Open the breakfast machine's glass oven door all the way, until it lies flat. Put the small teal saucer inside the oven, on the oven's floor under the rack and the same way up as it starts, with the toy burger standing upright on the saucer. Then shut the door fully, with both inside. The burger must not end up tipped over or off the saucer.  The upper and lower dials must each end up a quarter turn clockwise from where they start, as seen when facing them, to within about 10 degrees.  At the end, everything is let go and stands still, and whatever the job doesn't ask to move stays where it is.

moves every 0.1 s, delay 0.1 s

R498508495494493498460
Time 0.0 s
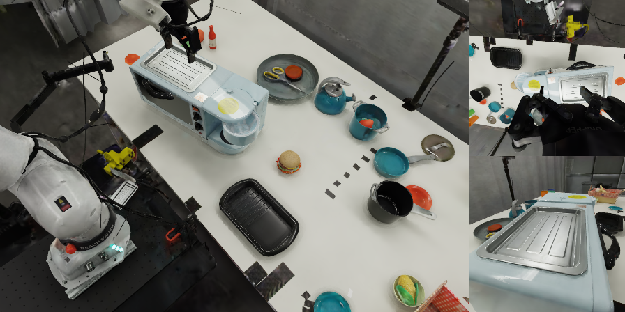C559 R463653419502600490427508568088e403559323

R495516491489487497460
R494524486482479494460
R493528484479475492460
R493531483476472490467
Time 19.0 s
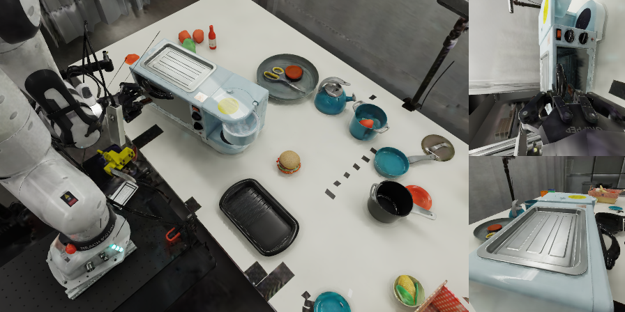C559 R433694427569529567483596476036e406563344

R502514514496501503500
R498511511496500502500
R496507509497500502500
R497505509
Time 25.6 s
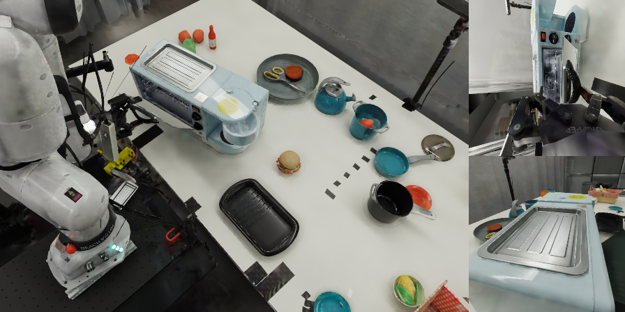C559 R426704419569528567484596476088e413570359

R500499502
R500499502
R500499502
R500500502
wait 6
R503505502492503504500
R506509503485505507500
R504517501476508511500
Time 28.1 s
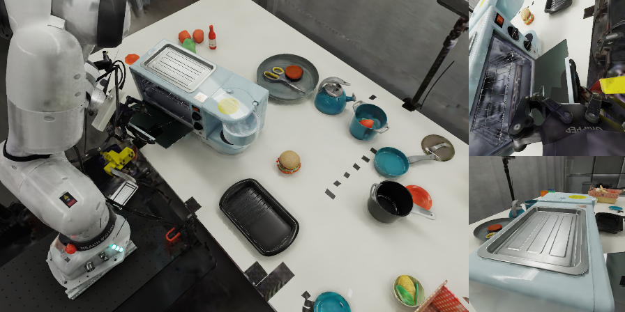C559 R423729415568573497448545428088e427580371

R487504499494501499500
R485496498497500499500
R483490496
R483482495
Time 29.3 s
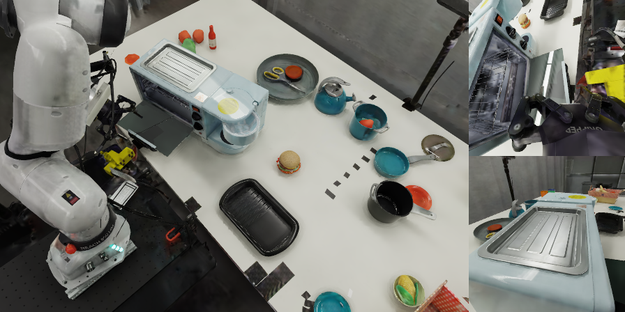C559 R415727413568572489446540426088e426582374

R501493498e490491493
R500496499
hold
R498502501
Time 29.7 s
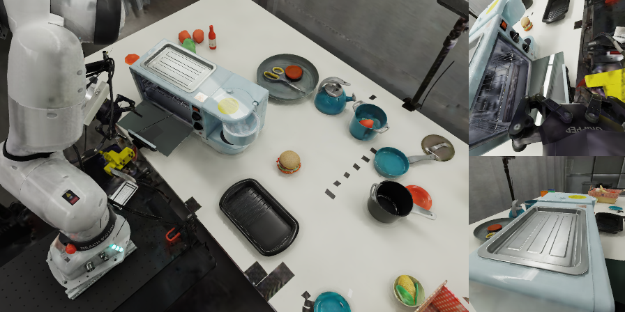C559 R416724412570571490448541426088e424580372

R499504501
R499505501
R500505501
R500503501
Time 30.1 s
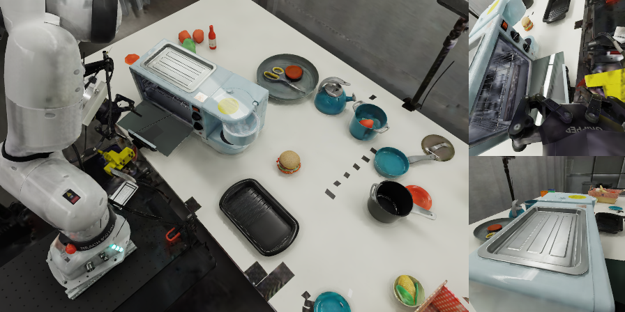C559 R416724412570571491448541426088e423580372

R499502501
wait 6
R508487500504505496500
R516473499509511493500
R533468489512515490500
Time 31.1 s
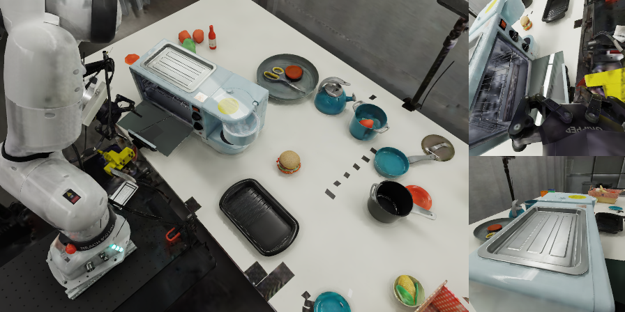C559 R416724412569571490446542427088e423579371

R547465479512517487500
R561472463511518487500
R568480452509518488500
R571487444508518489500
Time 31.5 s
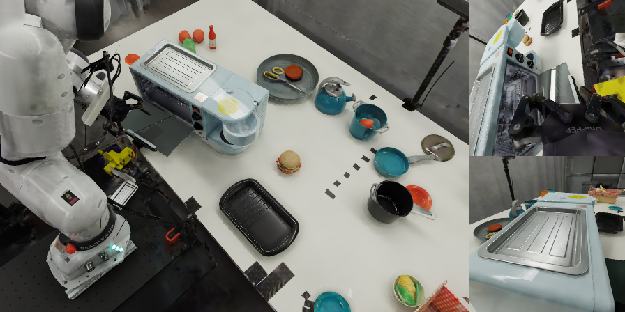C559 R427717408574566485440554440088e421574364

R571493441507518491500
R570497440507517492460
R570499441507516493460
R570501441507516494460
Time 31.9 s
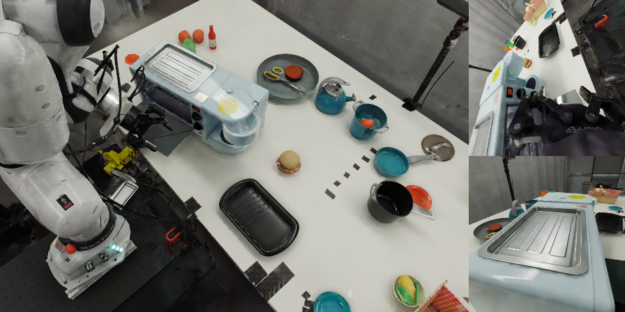C559 R448715391575560473435561455081e422570357

R570503440507516494460
R570503439507516494460
R568504439507517495463
R567504439507518495472
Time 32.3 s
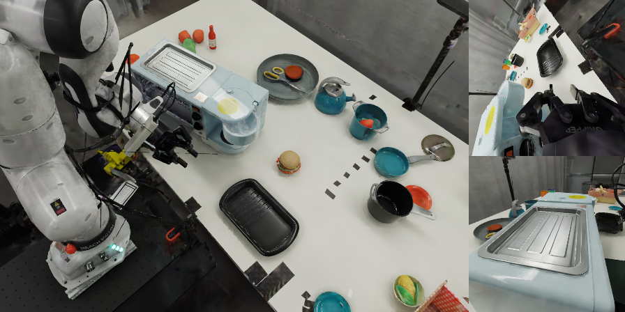C559 R469716374573557462432567470043e427568351

R566503439508518495482
R565502439508518495491
R565502439509519496500
R564501439509519495500
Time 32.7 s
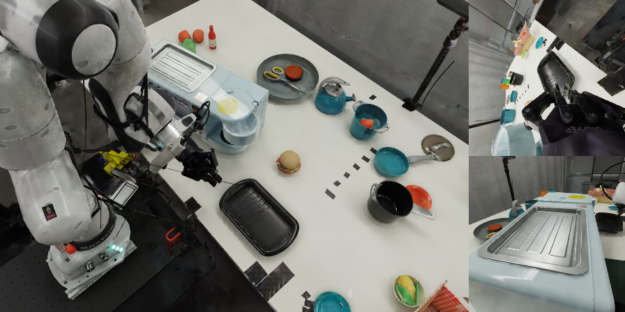C559 R489717355567556451431571487020e434568345

R566500442509519495500
R567500443509519495500
R567501444510519494500
R567504443510519494500
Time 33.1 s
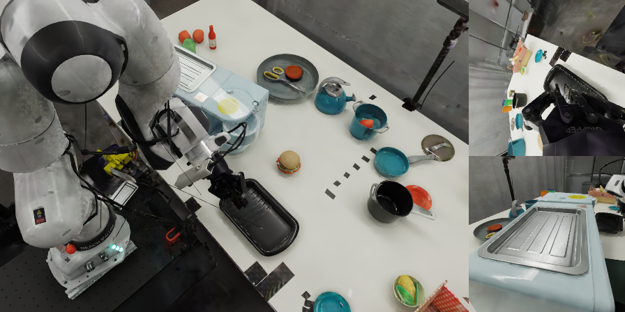C559 R509715336558557442433574507020e440568337

R567507443510519494500
R566512443510519494500
R565516444510518494500
R563521445510518495500
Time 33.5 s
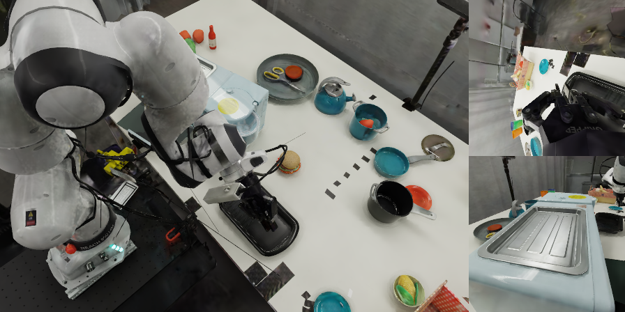C559 R527712318549560437442577527020e446569331

R561525446511517494500e547529488
R557531449511517495500e548532488
R552534452510516495500
R545540457510516495500
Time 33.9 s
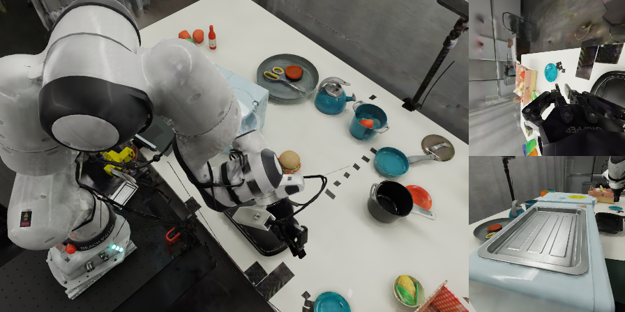C559 R544714301542564435452576544020e455575326

R539544461510515496500
R532548465510514497500
R527550469510513497500
R518540479507509498500
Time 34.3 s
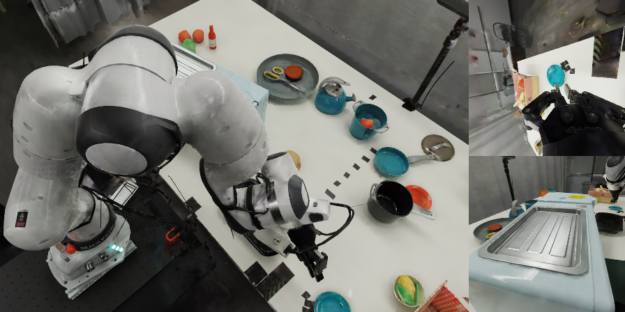C559 R555722289535568436462573556020e465582322

R511531488505506498500
R505521496503504499500
R502515500502503499500
R501512500
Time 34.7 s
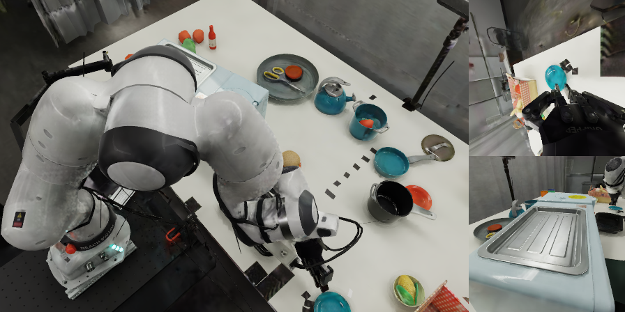C559 R558728285533570436466572561020e470588320

R500512500
R499511500
R499509500
R500505500
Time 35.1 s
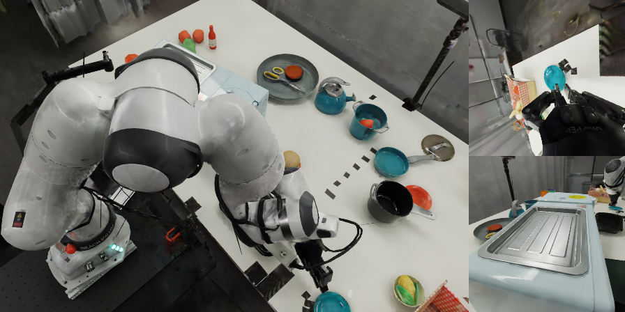C559 R558730285533570436467571562020e471589320

hold
hold
R500498499
hold
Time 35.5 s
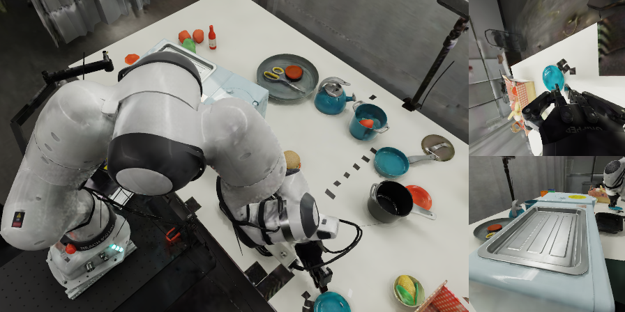C559 R558731285532570437468571563020e472590319

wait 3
R499498500
R499498500
R499498500
R499498500
R499498500
R499498500
R499498500
R499498500
R499498500
R501507498
R503514496
R503515496
R505520495
R507521494
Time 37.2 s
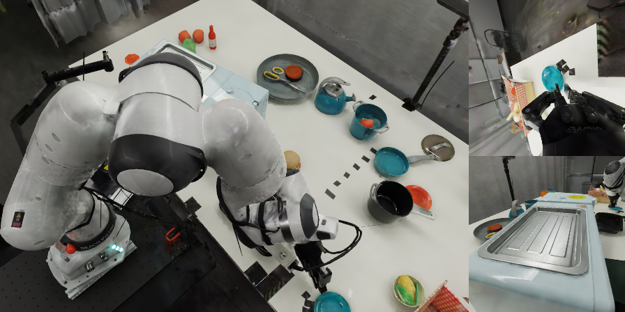C559 R558733285532571437467571563020e472590319

R510522494
R511521494
R510517495
R509517496
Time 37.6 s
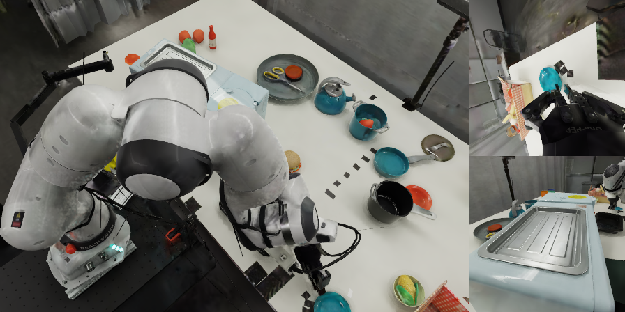C559 R558736284531571437466570563020e474593319

R508517497
R508518497
R508518497
R508515497
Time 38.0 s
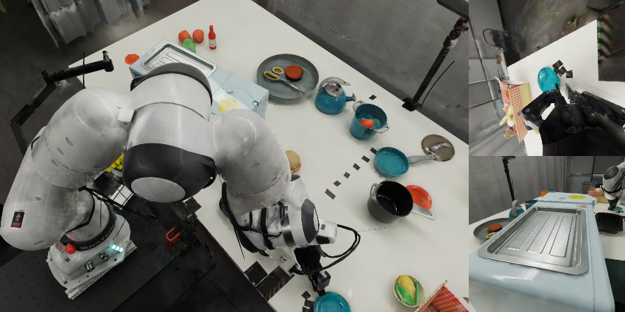C559 R558739284531571437466570562020e475595319

R508513497
R508510497
R507510497
R506510497
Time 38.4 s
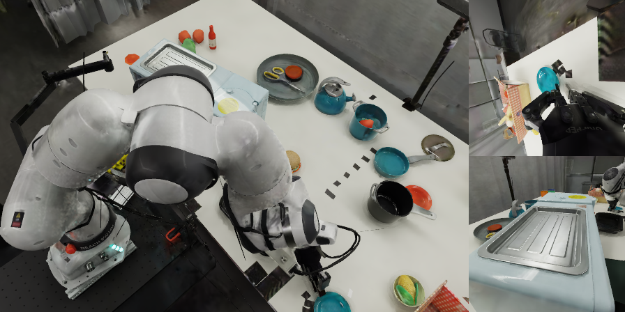C559 R559739284531571437466571562020e476596319

R506510497
R505510498
R503510498
R501510499
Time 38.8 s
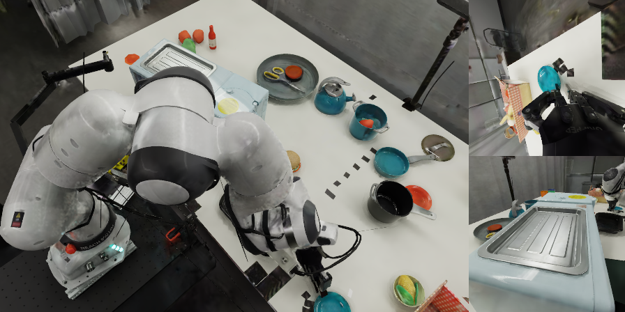C559 R560739283532570436468571562020e476596319

R499510499
R498510500
R498510500
R498510500
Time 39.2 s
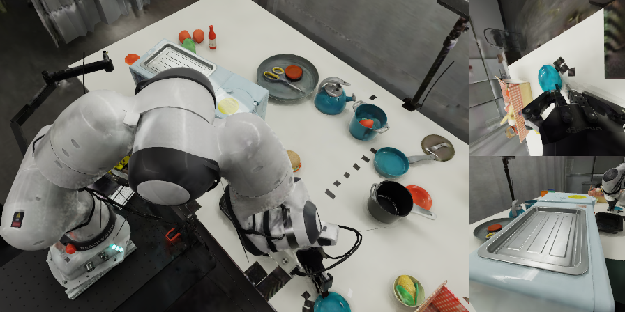C559 R561739283533570436468572562020e477597319

R498510501
R497510501
R497512501
R497513501
R497515501
R497516501
R497518501
R500500500500500500500
hold
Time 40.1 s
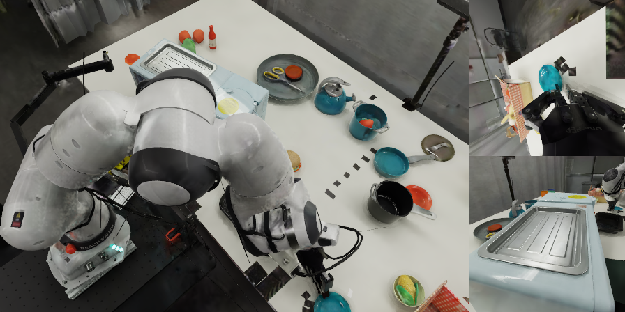C559 R561739282533569436468572562020e477597318

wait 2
R498501499
R496502497501500502500
R497502495
R499502493
R500502492
R501503492
R500505494501499502494
R500500500500500500500
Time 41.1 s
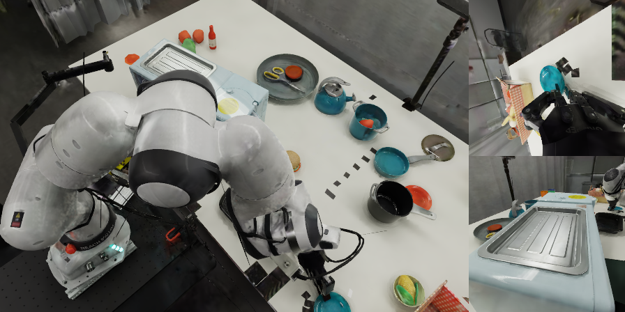C559 R562739281533569436469572562019e477597318

R500500500500500500504
R500498500500500500506
R500498501500500500505
R498500503
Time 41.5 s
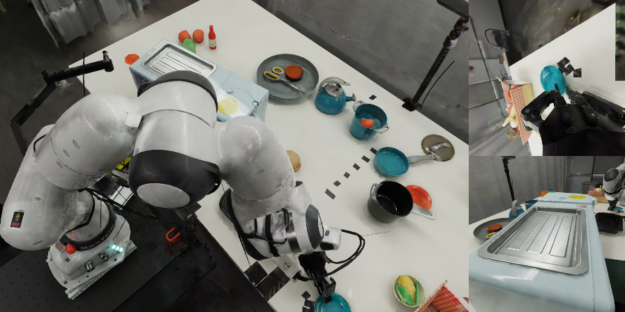C559 R562739280533569436469572562021e477597318

R498499503
R498499503
R497503503501499501494
R496506503502499503494
R496506502502499503481
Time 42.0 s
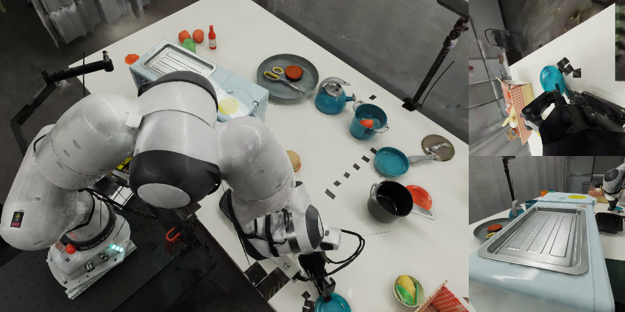C559 R562740280533569436469572562016e477597318

R497504501501499502486
R497503501501499502488
R498502501501499502493
R498502501501499502493
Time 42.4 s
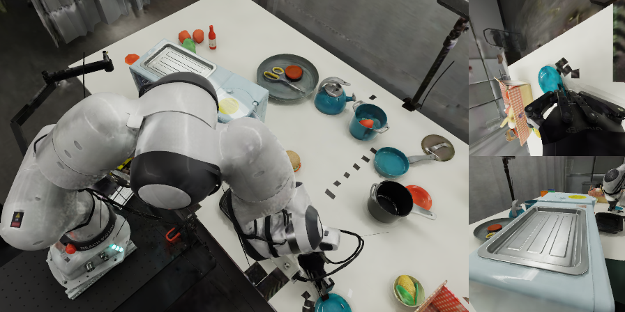C559 R562740280533570436469572562007e477598318

R498502501501499502493
R498502501
R498502501
R498502501
R498502501
R498492502493499498493
R497483502486499494493
R497476503479500490493
R495471506475500488493
R495473506481500490495
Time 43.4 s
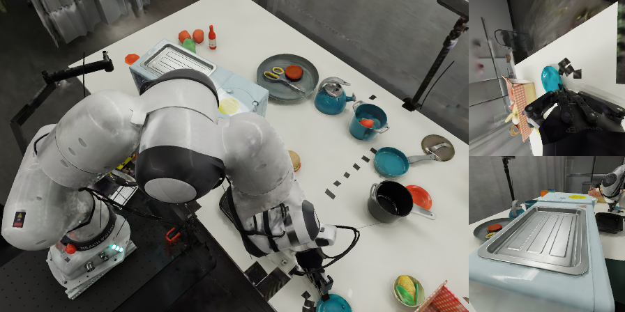C559 R562739280537560429472580553005e478599321

R495477504488500493500
R496480499493500496500
R497480494495501498500
R497480494496501498497
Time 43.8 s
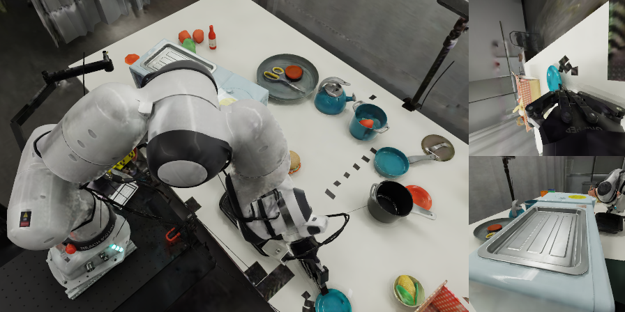C559 R562737282540550424476586545003e479601327

R497481496496501499497
R497483499497500499497
R496485501
R496489502
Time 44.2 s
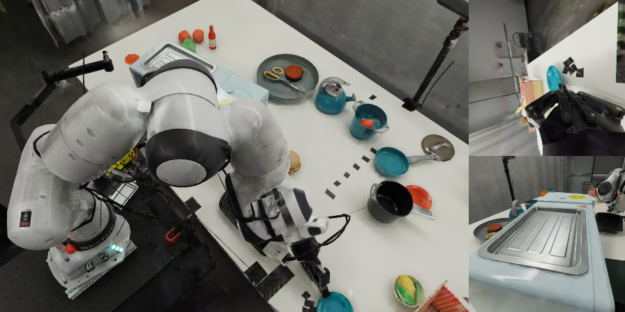C559 R562735281540548422478588542003e478600328

R496493501
R497497500
hold
R500502499
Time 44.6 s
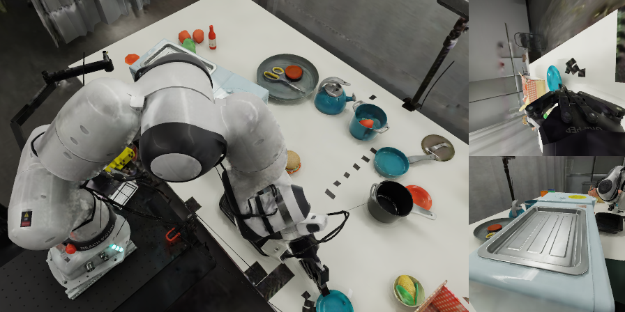C559 R561732281541547422478588542003e477597328

R501503500
R502502500
R502502500
R502502500
R502502500
R502502500
R502502500
R502502500
R502502500
R502502500
R502502500
R502502500
R496490510500498500497
R489479521500496500497
R475468530500493500497
R460459537500490500497
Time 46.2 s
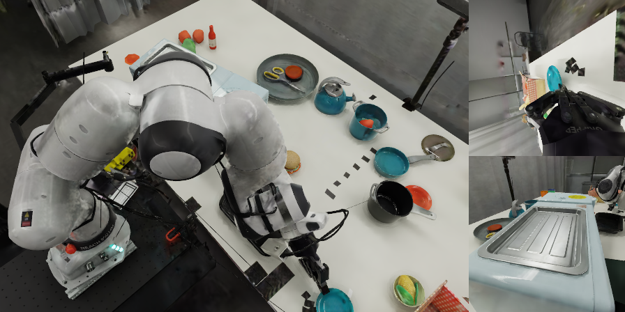C559 R560731283542547422477588541003e475596329

R443456539500487500497
R431456539501485499497
R422462541501483498497
R417467543501481497497
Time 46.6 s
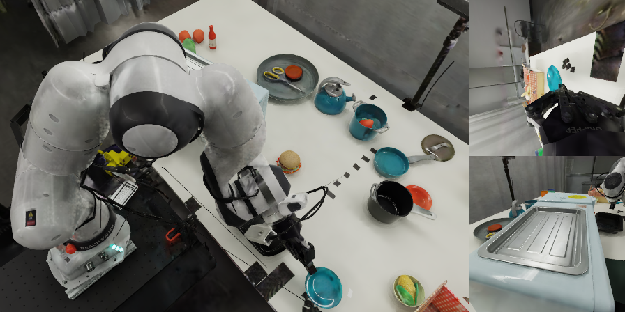C559 R550723295551548429469588537003e466585332

R416473548501479497497
R418478552501478497497
R422483557501478497497
R426486559502477497497
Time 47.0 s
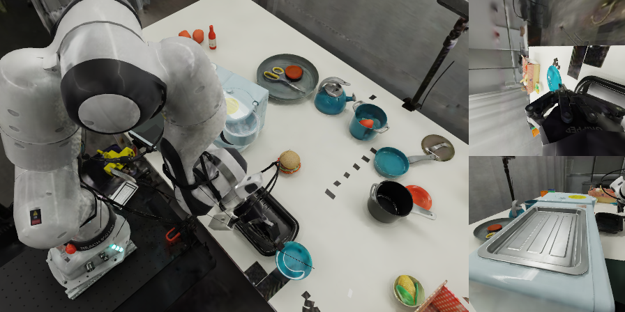C559 R529720311565549441461587530003e454575335

R431490562502478496497
R434492562502479496497
R437494563501480496497
R438495563501482497497
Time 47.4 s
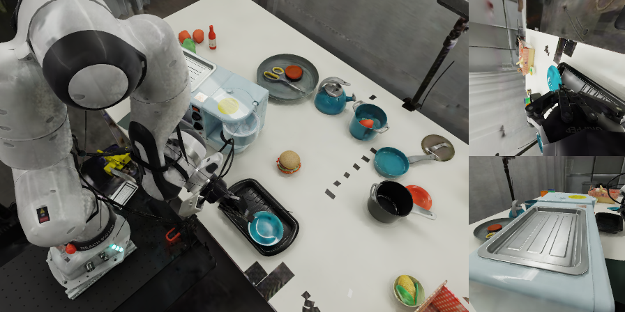C559 R510720332577549459455587521003e445571341

R438495560501486497497
R437494558501489497497
R435492554501492497497
R432491550501494497497
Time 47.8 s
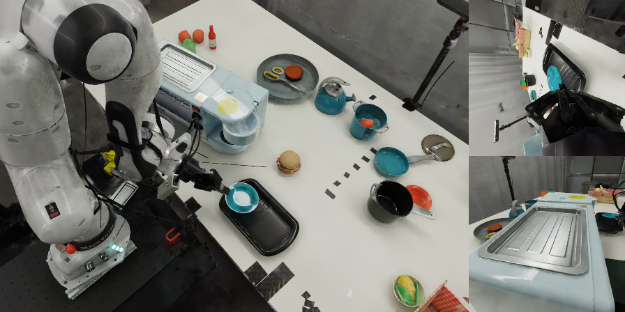C559 R492721354583549473453587513003e438571349

R429488543501495497497
R427486539501496497497
R427485536501494497497
R427483535500492497497
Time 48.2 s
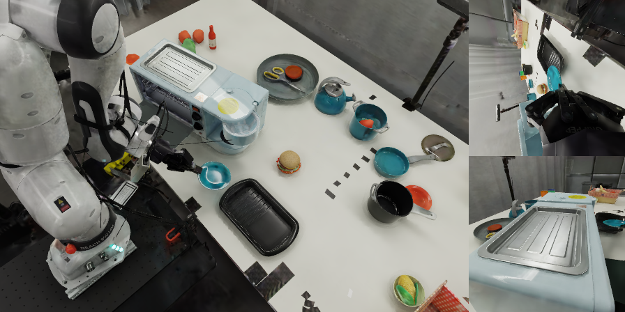C559 R470719370585549479452587511003e428570355

R431485538500485497497
R434487542499479497497
R442493548499471498497e472501508
R449498552499467498497e478504511
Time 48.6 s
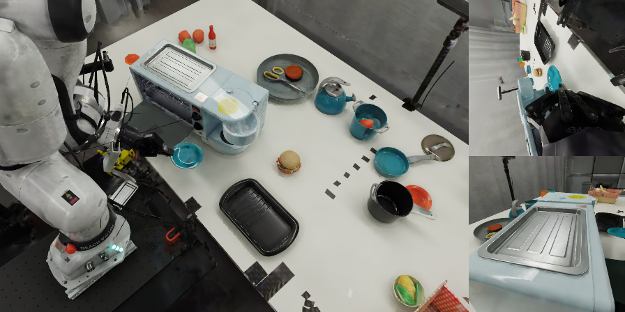C559 R448716385587549496451587503003e418570359

R459503556499463497497
R466508559499461497497
R476511554499464498497
R484514548499468498497
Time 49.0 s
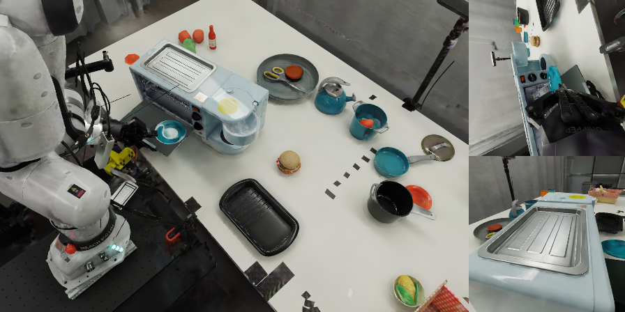C559 R434716404583548530455588485003e413571361

R490515544499471498497
R492515543499472498497
R492516542499472499497
R491516542498472499497
